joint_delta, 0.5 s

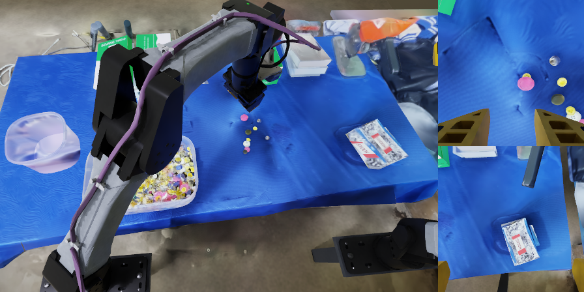R joints -13 78 97 -83 -5 -11, 277 -356 302, 45 -1 -89, -1 -100 1, 93. L joints -41 140 129 -70 1 15, 383 -31 73, 11 -12 -99, -83 -56 -3, 32. Camera 16 84 552, 44 -7 -89, -8 -100 4

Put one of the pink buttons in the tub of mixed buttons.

L494532508513509509501
